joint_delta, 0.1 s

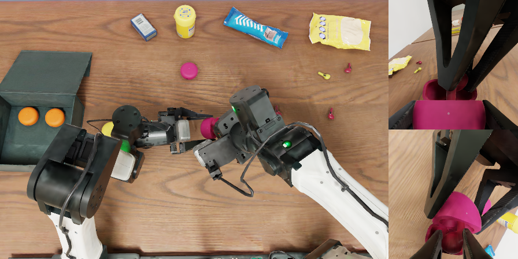R joints 34 79 55 -30 -7 -93, 288 -29 159, 41 43 -80, 64 50 59, 17. L joints -18 115 32 80 66 15, 300 -7 137, 10 -99 -2, -97 -10 -22, 49. Camera 31 31 906, 33 -1 -94, -1 -100 1

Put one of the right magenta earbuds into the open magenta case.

R504503493508497506493 L500500500500500500493
